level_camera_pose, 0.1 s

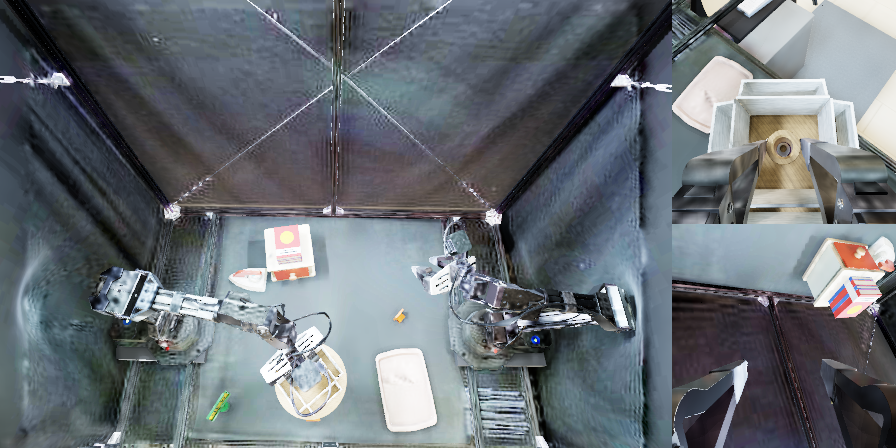R 242 911 335, -53 64 56, -84 -27 -48, 53. L -45 963 75, 36 82 -44, -77 1 -63, 28. Camera 1256, 2 90 44, 100 -2 0
R561728334447564556416473452053 L489741269536582456423501437028

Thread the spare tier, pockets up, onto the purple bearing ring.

R561728334447564556416473453054 L489745269536583457423501437000
